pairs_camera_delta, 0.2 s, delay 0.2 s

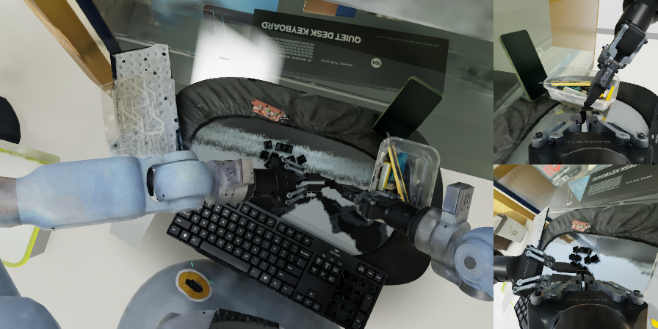R 169 40 1006, -66 -33 68, 74 -8 67, 4. L 152 35 1025, 88 2 48, 8 98 -19, 9. Camera 1095, 0 -18 -98

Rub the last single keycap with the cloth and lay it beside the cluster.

R: position x=+3 y=-1 z=+2 rotation rx=-0.1 ry=+0.5 rz=+0.3 grip=-4 | L: position x=-6 y=+1 z=-8 rotation rx=+0.0 ry=+0.3 rz=+0.1 grip=-9
